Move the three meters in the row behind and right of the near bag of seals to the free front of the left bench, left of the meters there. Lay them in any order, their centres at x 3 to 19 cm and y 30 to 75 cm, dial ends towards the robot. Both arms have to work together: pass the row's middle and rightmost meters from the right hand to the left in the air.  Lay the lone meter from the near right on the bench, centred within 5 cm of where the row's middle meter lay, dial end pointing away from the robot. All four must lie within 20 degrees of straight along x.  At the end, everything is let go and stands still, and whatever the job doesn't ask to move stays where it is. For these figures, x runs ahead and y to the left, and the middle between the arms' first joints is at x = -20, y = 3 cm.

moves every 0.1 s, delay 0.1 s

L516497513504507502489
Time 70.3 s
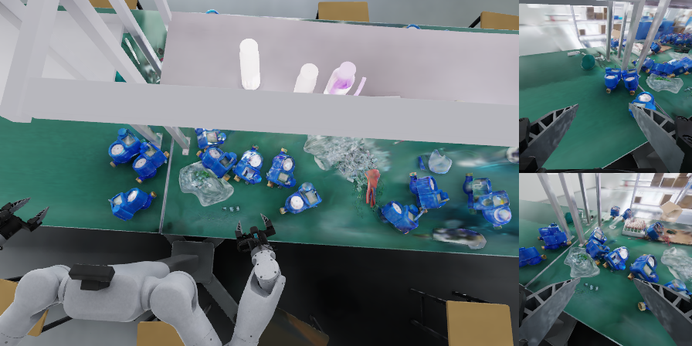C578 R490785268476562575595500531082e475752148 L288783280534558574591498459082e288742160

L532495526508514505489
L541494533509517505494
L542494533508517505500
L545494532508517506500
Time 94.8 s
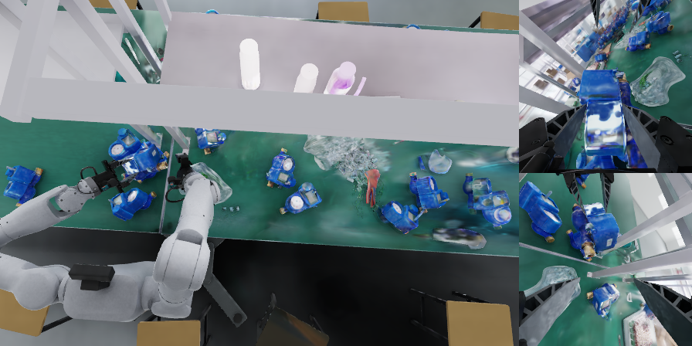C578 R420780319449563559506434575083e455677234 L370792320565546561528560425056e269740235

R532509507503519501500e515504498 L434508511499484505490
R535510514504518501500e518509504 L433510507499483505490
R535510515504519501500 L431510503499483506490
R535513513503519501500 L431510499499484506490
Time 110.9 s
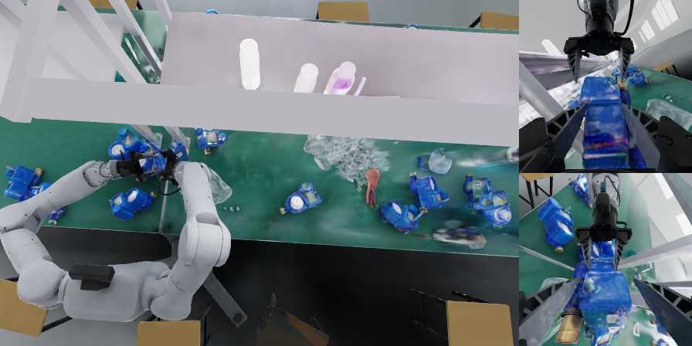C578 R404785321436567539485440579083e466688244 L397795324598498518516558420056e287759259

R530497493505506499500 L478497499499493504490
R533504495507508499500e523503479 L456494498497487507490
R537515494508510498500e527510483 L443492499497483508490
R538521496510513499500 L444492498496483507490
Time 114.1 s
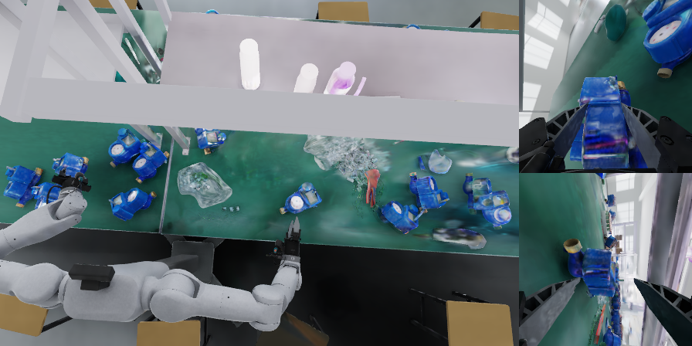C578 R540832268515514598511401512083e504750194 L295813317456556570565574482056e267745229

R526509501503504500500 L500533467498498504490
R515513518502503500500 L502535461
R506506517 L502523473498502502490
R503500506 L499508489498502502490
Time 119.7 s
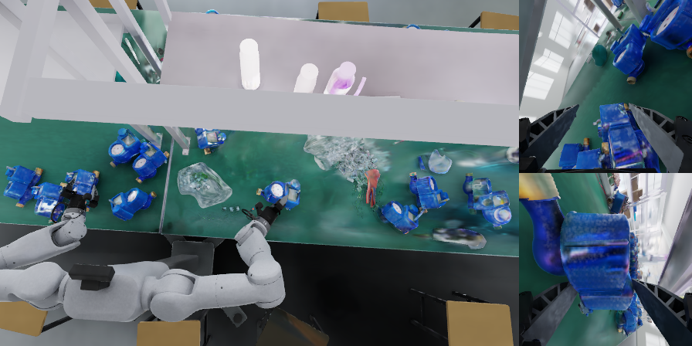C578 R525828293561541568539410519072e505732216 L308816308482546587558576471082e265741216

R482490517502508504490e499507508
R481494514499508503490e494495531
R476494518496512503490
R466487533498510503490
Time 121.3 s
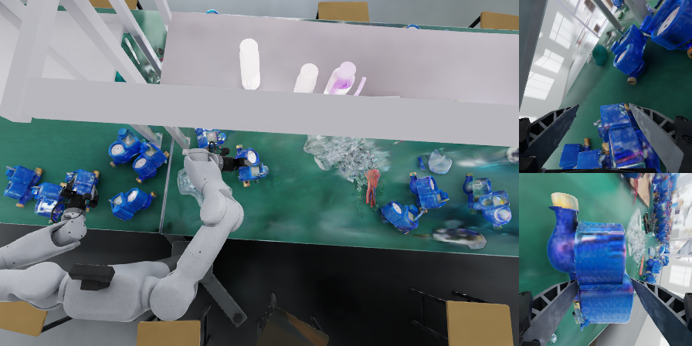C578 R486825327574567509567426502072e470733267 L308815308483546587558576471082e265741216

R503493504
R502492506
R501494505
R501497502
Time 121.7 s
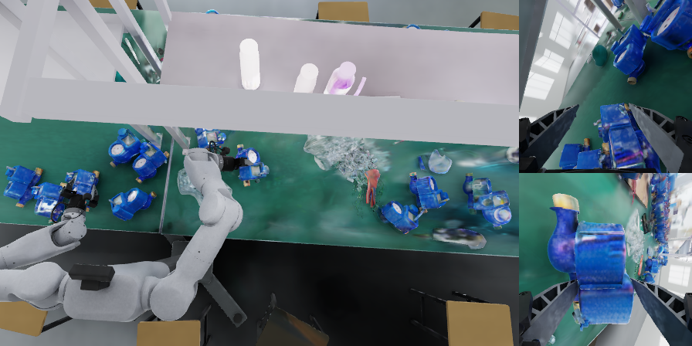C578 R486824327575566509566425502072e469732268 L308815308483546587558576471082e265741216

R501498501
hold
hold
hold
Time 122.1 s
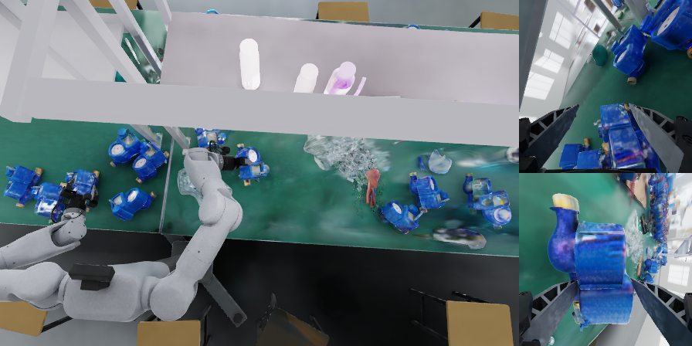C578 R486823328575565510566425501072e468732268 L308815308483546587558576471082e265741216

hold
R500508499499503500490
R500515499499505500490
R500519498499506499490
R499519498499506499490e478510511
R499519498499506499490e477509510
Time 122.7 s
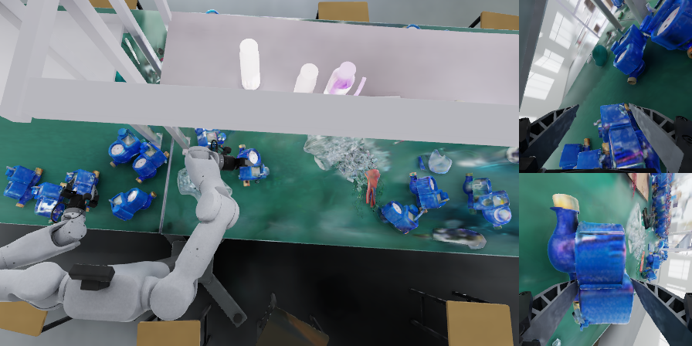C578 R486828327575566504566425497072e465736270 L308815308483546587558576471082e265741216

R500516500499505498490
R501514500499504499490
R501513498
R501511498
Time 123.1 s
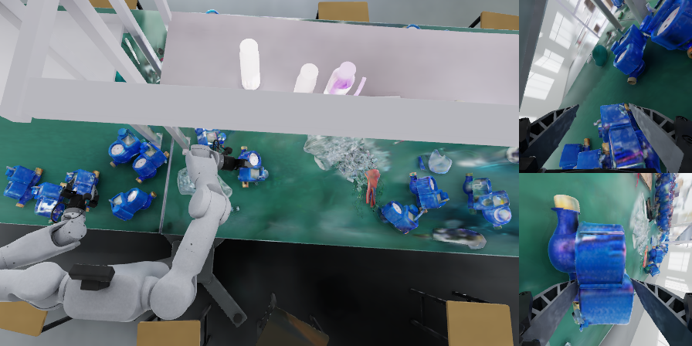C578 R486834327576565498564424494072e458740273 L308815308483546587558576471082e265741216

R500509498
R501505499
R501503499
R502503499500501500514
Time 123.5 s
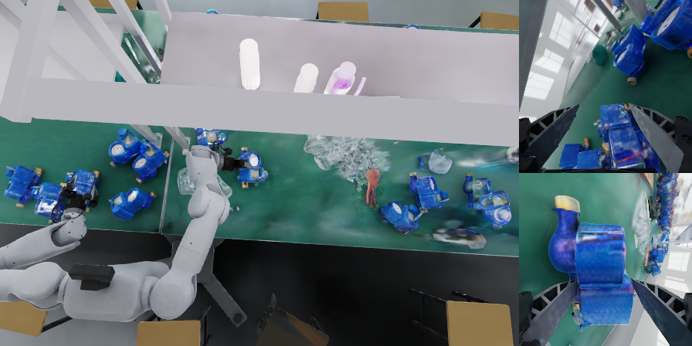C578 R486837327576564498564424494072e457742273 L308815308483546587558576471082e265741216

R502503499500501500511
R501503498500501501509
R499505496
R499505496
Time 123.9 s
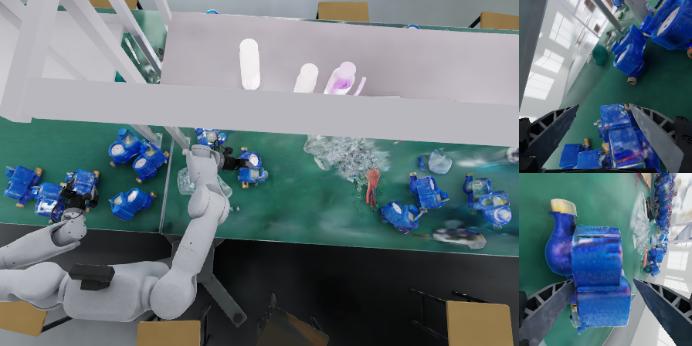C578 R487836328577564498564423493081e457743273 L308815308483546587558576471082e265741216

R500503497
R500502498
hold
R493495499500496500500
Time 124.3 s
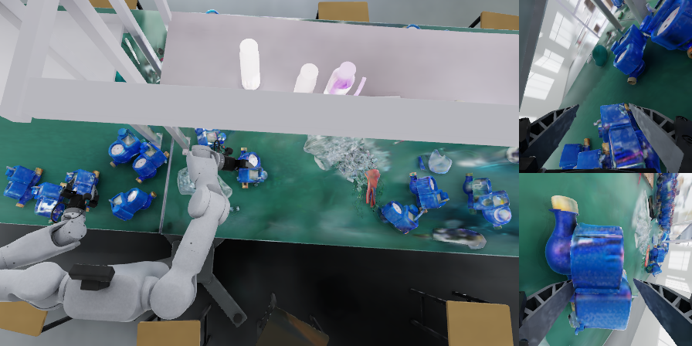C578 R486837327576565498564424493082e458742273 L308815308483546587558576471082e265741216

R485489499500492500500
R482483499500490500500e499474500
R483480500500490500500e498472500
R484474499500488499500
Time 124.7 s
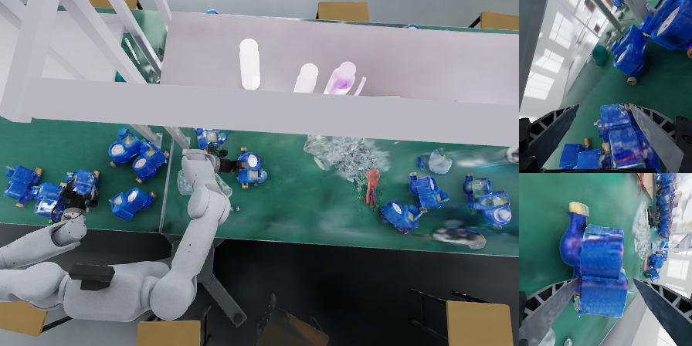C578 R481833326576565505565424500082e459736273 L308815308483546587558576471082e265741216

R485470498501487500500
R488467494500486500500
R490464494500485500500e509458486
R494477496500491500500e503472491
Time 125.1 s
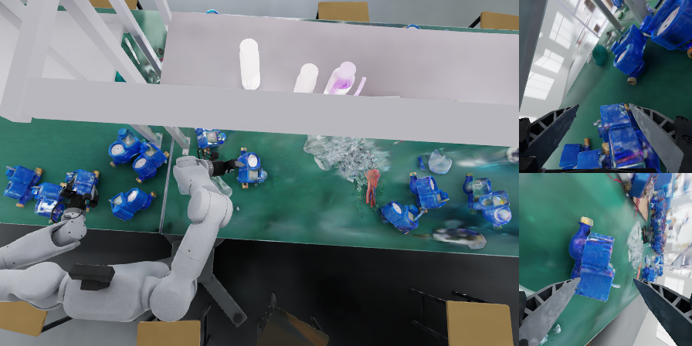C578 R475822324574565520563424513082e462724270 L308815308483546587558576471082e265741216

R499489500
R500498501
hold
hold
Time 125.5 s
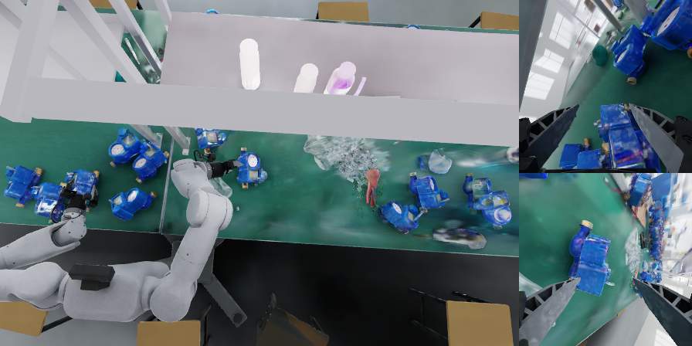C578 R475818324573565524563424516082e462718268 L308815308483546587558576471082e265741216

hold
hold
hold
hold
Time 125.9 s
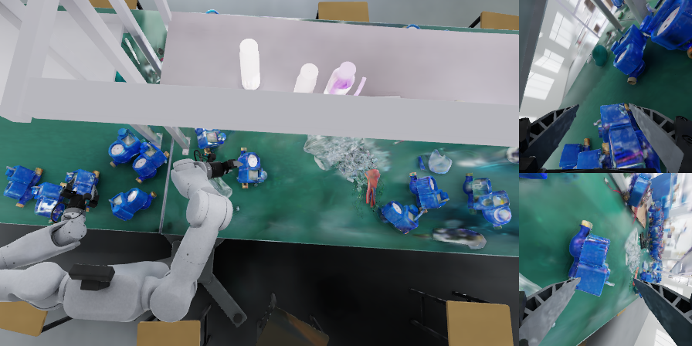C578 R475818324573564524562424516082e462718268 L308815308483546587558576471082e265741216

hold
hold
hold
hold
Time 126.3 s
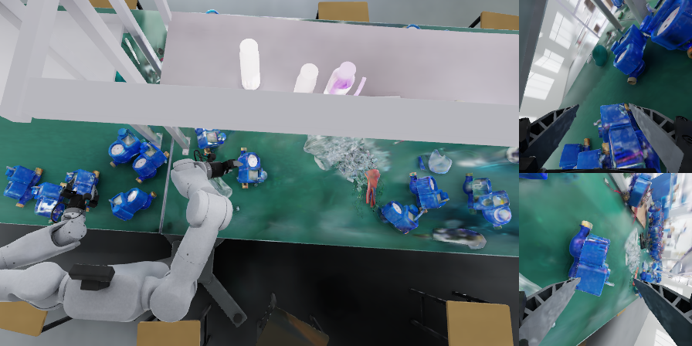C578 R474818324573564524562424516082e462718268 L308815308483546587558576471082e265741216

hold
hold
hold
hold
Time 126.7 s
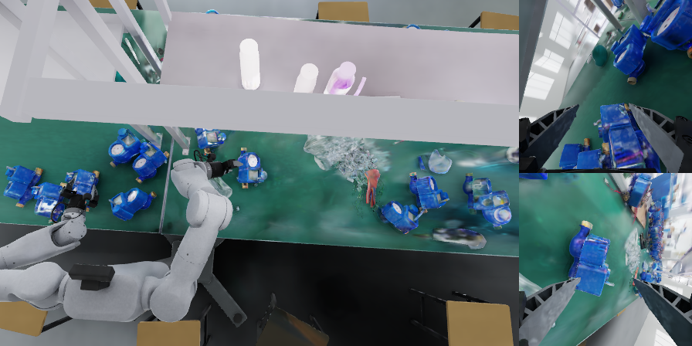C578 R474818324573564524562424516082e462718268 L308815308483546587558576471082e265741216

done
